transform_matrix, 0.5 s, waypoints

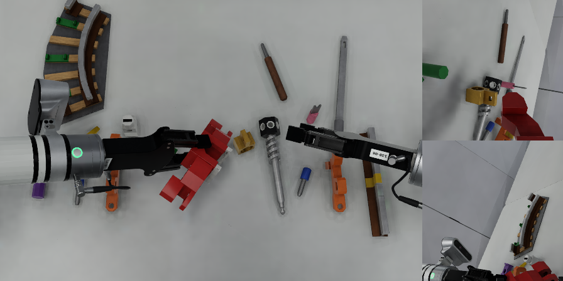R 344 -110 197, 37 90 -25, 40 -40 -83, 58. L 338 36 148, 21 -87 -45, 25 -40 88, 38. Camera 110 14 790, 35 0 -93, 0 -100 0
right matrix: 0.841 0.398 0.365 0.344 -0.201 -0.397 0.896 -0.110 0.502 -0.827 -0.254 0.197; gripper: 0.058
left matrix: 0.945 0.251 0.208 0.338 0.297 -0.398 -0.868 0.036 -0.136 0.882 -0.451 0.148; gripper: 0.038

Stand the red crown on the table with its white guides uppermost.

right matrix: 0.842 0.399 0.364 0.344 -0.201 -0.395 0.896 -0.109 0.501 -0.828 -0.253 0.197; gripper: 0.059
left matrix: 0.789 0.556 0.260 0.350 0.426 -0.190 -0.885 0.033 -0.443 0.809 -0.387 0.159; gripper: 0.000
